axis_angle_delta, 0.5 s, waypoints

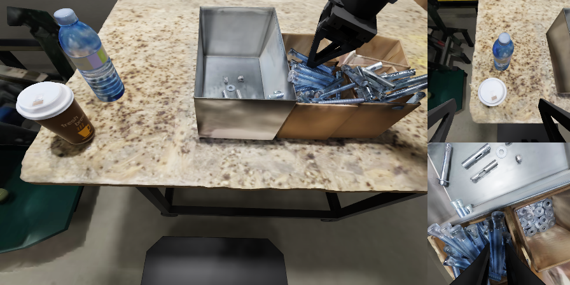R 540 -161 141, 8 20 -98, 93 -37 0, 18. L 421 302 273, 65 0 -76, 1 -100 0, 99. Base. Camera 219 24 358, 52 -1 -85, 2 -100 2

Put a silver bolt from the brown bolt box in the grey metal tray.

right position: -0.6 -0.1 1.3; rotation: -0.47 0.75 0.47 1.7; gripper: 0.0
left position: 0.0 0.0 0.0
base: 0.0 0.0 0.0
